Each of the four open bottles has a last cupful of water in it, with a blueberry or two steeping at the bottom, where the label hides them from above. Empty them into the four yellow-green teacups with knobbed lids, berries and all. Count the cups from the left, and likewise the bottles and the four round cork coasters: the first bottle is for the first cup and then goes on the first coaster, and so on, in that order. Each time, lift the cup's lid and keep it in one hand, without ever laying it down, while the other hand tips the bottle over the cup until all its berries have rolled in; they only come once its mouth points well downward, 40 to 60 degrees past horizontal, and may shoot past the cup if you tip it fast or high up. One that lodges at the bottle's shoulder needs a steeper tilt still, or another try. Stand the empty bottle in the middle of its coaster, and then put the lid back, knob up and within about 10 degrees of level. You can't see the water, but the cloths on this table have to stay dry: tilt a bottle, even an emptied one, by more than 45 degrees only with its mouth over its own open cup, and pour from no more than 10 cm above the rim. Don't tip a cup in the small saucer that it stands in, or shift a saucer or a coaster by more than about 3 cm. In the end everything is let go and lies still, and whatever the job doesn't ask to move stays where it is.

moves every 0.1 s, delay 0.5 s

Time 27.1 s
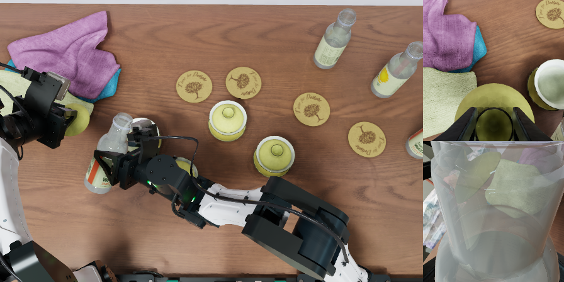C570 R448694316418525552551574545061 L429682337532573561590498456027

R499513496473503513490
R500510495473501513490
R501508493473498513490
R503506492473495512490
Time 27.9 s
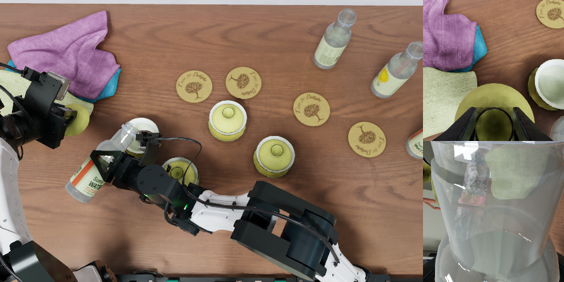C570 R446696314416526548529596499061 L429682337531573561590498456027

R515493490474486508490
R516494489474484506490
R517494488474482504490
R519494489474480502490
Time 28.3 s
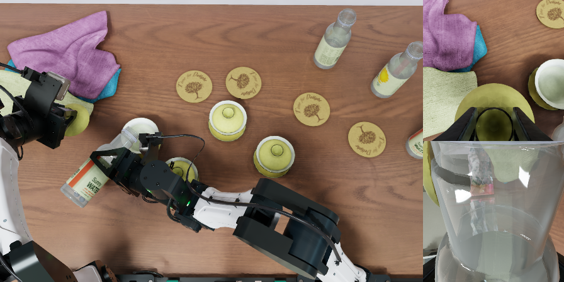C570 R447695314411526537519596480061 L429682337531573561590498456027

R519492488475479502490
R518490489476478502490
R516486489478477502490
R514481492479477502490
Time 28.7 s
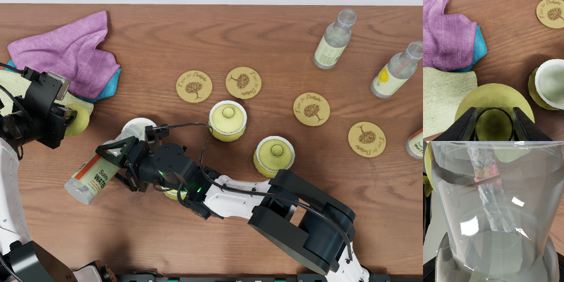C570 R451692314405526517516589457061 L429682337531573561590498456027

R513479493480476502490
R512480495479477501490
R512484497479478499490
R511490499478480498490
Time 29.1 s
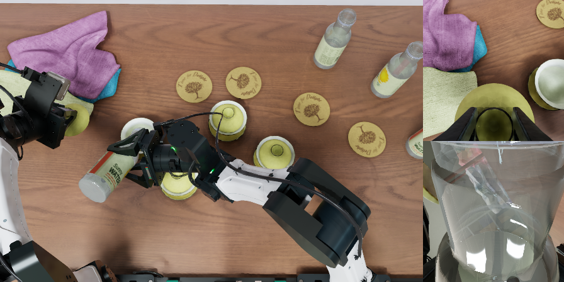C570 R456692314404528494526575439061 L429682337531573561590498456027

R510497501477482497490
R508502503476485495490
R507502504477487495490
R506502505481490497490
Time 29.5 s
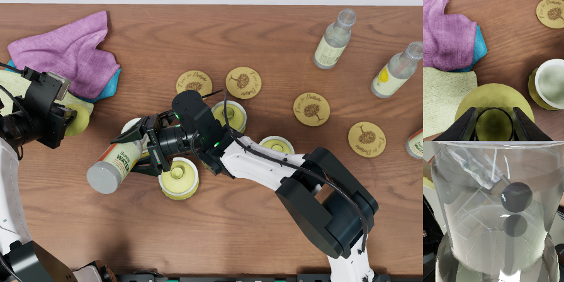C570 R458685315407525473537563432061 L429682337531573561590498456027

R505502505483492498490
R505506503488494499490
R505508502491496500490
R505510501493497500490
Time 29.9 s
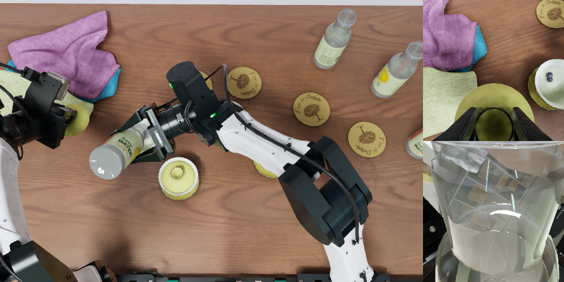C570 R459682317413523456550543425061 L429682337531573561590498456027

R505511501494498499490
R505511502494498499490
R505511502495498499490
R505510501495499499490
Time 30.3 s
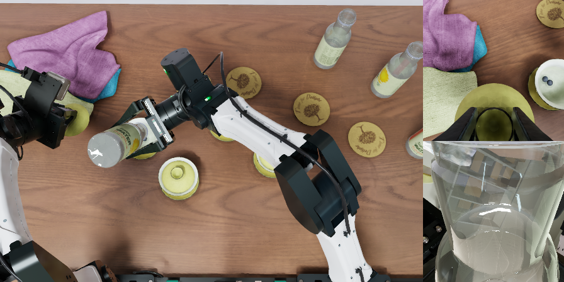C570 R459680318416519449554536424061 L429682337531573561590498456027

R503506501
R501502499
R501502499
R501503499
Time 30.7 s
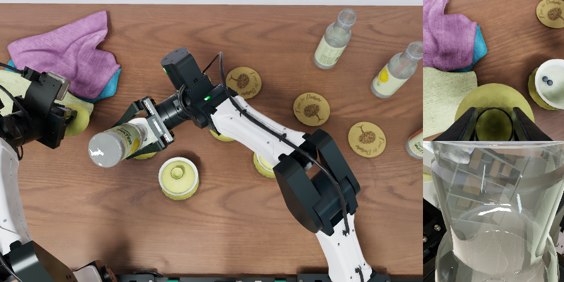C570 R460682318417518448555533423061 L429682337531573561590498456028

R500503499
R500503500
R501504499
R501504499
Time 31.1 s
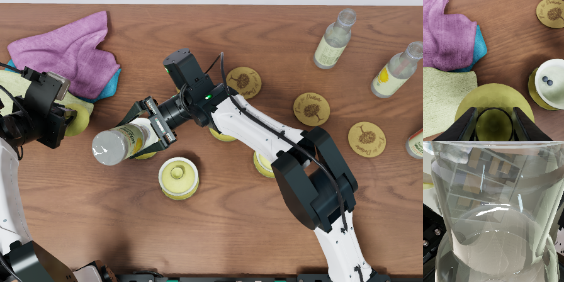C570 R460682319417517447555532423061 L429682337531573561590498456027

R501503499
R501503499
R500502500
hold
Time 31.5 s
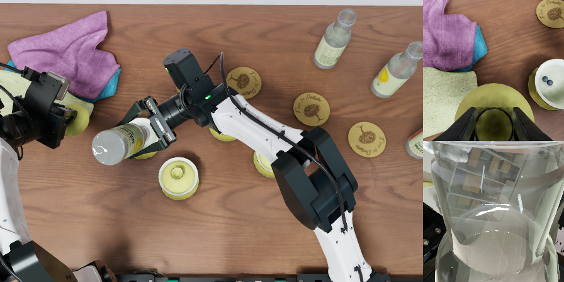C570 R460682319417517447555532423061 L429682337531573561590498456027

hold
hold
R500503496508502503490
R500506492515505505490
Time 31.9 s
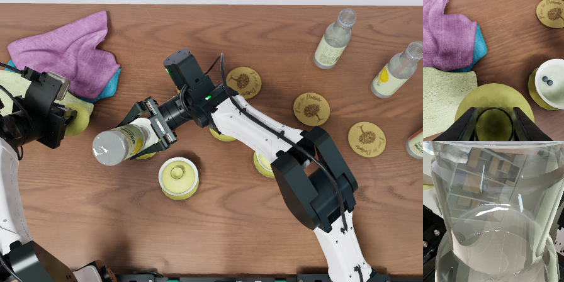C570 R460683318417517447556531423061 L429682337531573561590498456027

R500506487519508505490
R498494488522510506490
R492483488524512507490
R489483490524514507490
R488489493522517505490
R487492497521519503490
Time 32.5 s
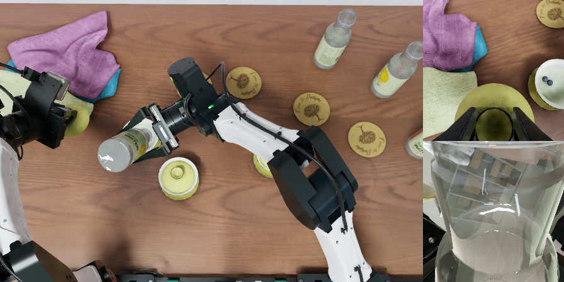C570 R462691317414520454550543425061 L429682337531573561590498456028

R485492500521521502490
R484488503522522503490
R484486506524523503490
R485487509525523502490
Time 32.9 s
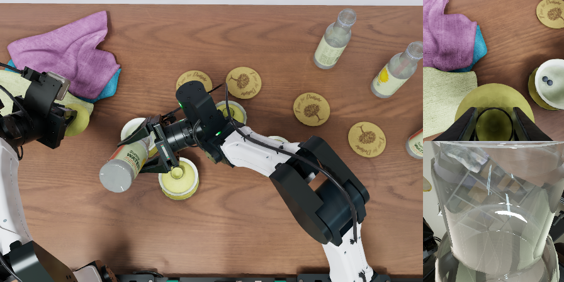C570 R460691313408522466539562432061 L429682337531573561590498456027

R486491510526522500490
R486490512527522499490
R487493513528521498490
R489497513529520496490
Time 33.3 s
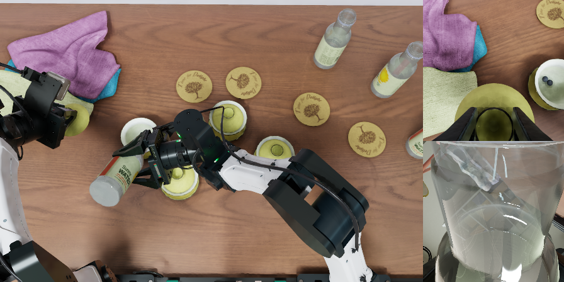C570 R456694310404525487528573438061 L429682337531573561590498456027

R491502513528518493490
R493509514527518491490
R494508514528516490490
R493503515529515489490
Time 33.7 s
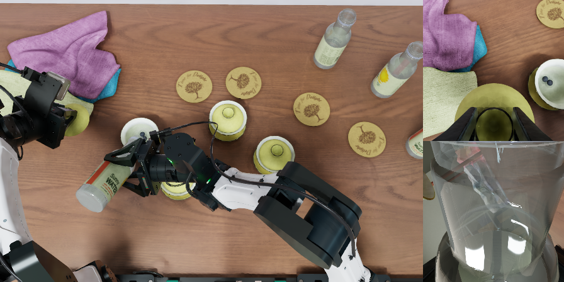C570 R452695310404526509519585451061 L429682337531573561590498456027

R494498515530512489490
R493492515530510489490
R493489515530507488490
R493487514530505488490
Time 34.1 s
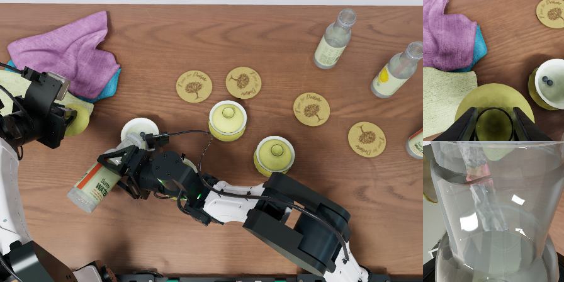C570 R449700311410530530522594473061 L429682337531573561590498456027

R494487513530503487490
R495489511530501486490
R496486510530499486490
R496482510530498487490
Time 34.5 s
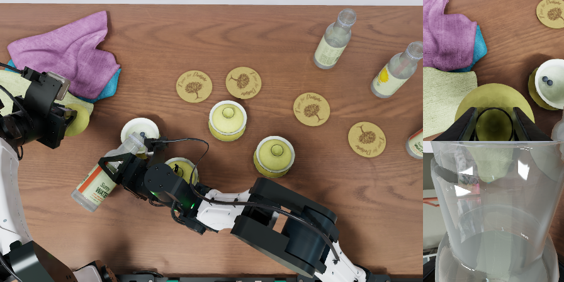C570 R449703313416532543533594494061 L429682337531573561590498456027

R498477510529495487490
R501473511529494488490
R507466510529491489490
R514458512528489490490
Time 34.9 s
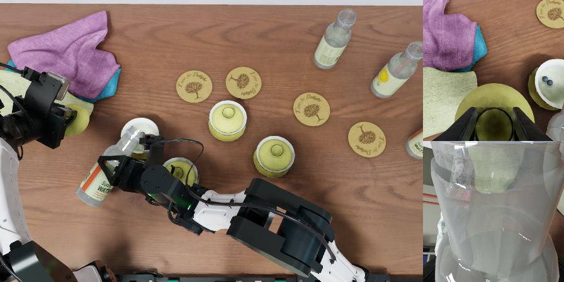C570 R449704315420533549545588514061 L429682337531573561590498456027

R516447511526488491490
R514437510524487493490
R508443505519489497490
R509445507519489498490 L505502499500498500490
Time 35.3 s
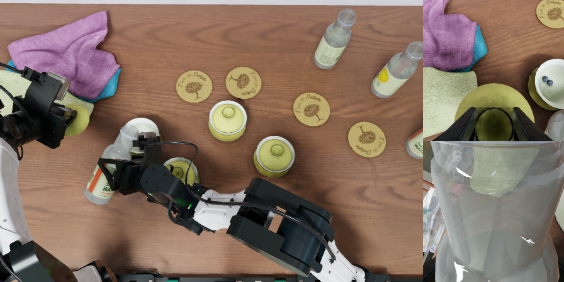C570 R449703315420532550554575538061 L429682337531573561590498456027

R512449510519488496490 L510504499500497500490
R511454511516490497490 L510505497499497500490
R513451518519489499490 L518510493498496499490
R513452523520487499490 L521511492498494499490
